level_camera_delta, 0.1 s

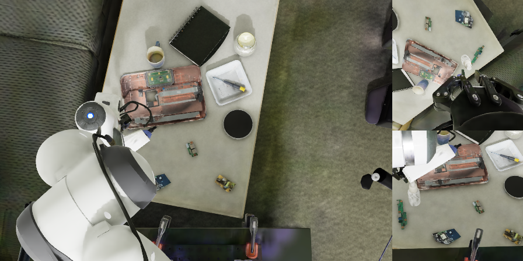R -248 1308 184, -2 100 2, -82 0 -58, 37. Camera 1470, 0 99 15, 100 0 0

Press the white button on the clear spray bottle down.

R503509496498500497464
